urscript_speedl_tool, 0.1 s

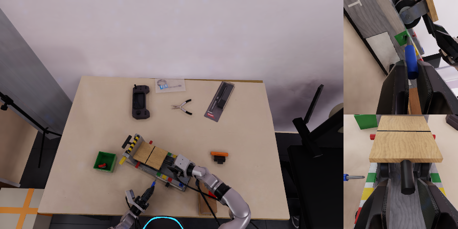R -9 976 279, -78 49 37, 44 1 90, 30. L -94 1030 187, 58 5 81, 30 -94 -16, 12. Camera 1099, 0 88 48, 100 1 0

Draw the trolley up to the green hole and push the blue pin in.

speedl(in_tool([0.001, -0.005, 0.039, 0.00, 0.00, 0.00]), a=5) # right
rq_move(161) # right
speedl(in_tool([0.000, 0.000, 0.000, 0.00, 0.00, 0.00]), a=5) # left
rq_move(255) # left
